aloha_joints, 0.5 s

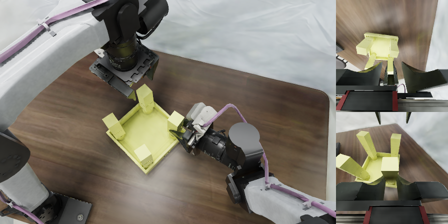R joints 33 99 28 56 -36 -9, 279 18 81, 33 92 -20, 94 -34 1, 29. L joints -24 108 107 -86 -8 -93, 324 124 176, 9 11 -99, 94 -35 5, 62. Camera 83 -15 683, 36 10 -93, 27 -96 0
[-0.418, 1.889, 1.860, -1.507, -0.134, -1.632, 0.71, 0.581, 1.726, 0.487, 0.982, -0.625, -0.158, 0.34]

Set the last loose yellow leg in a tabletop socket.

[-0.418, 1.889, 1.860, -1.507, -0.134, -1.632, 0.71, 0.578, 1.713, 0.474, 0.975, -0.624, -0.162, 0.72]
